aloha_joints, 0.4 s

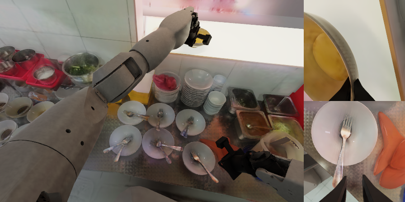R joints -57 -63 96 122 -72 -48 -16, 398 -146 170, 20 28 -94, 82 -57 1, 21. L joints 65 16 -47 -45 -43 9 60, 914 144 359, 55 -10 -83, -82 14 -56, 4. Torso joints -79. Base. Head 21 53. Camera 132 78 834, 56 21 -80, 36 -93 1
[1.129, 0.273, -0.821, -0.786, -0.746, 0.148, 1.053, 0.04, -1.000, -1.099, 1.675, 2.133, -1.263, -0.844, -0.284, 0.24, -0.079, 0.000, 0.000, 0.000, 0.361, 0.932]

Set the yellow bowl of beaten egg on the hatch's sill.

[1.127, 0.270, -0.822, -0.778, -0.747, 0.144, 1.040, 0.00, -1.000, -1.099, 1.675, 2.133, -1.263, -0.844, -0.284, 0.25, -0.079, 0.000, 0.000, 0.000, 0.360, 0.931]
